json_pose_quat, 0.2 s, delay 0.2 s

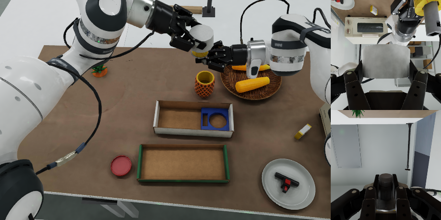R 628 -4 285, -5 100 -7, -100 -5 1, 25. L 543 -8 457, 6 -86 -51, 100 6 2, 70. Camera -4 16 949, 52 10 -85, 10 -99 -6
{"right": {"position": [0.628, -0.004, 0.285], "rotation": [0.467, -0.528, 0.508, 0.495], "gripper": 0.025}, "left": {"position": [0.543, -0.008, 0.457], "rotation": [0.364, 0.599, 0.631, -0.332], "gripper": 0.070}}

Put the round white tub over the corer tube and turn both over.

{"right": {"gripper": 0.000}, "left": {"position": [0.599, -0.005, 0.453], "rotation": [0.353, 0.602, 0.632, -0.336], "gripper": 0.030}}
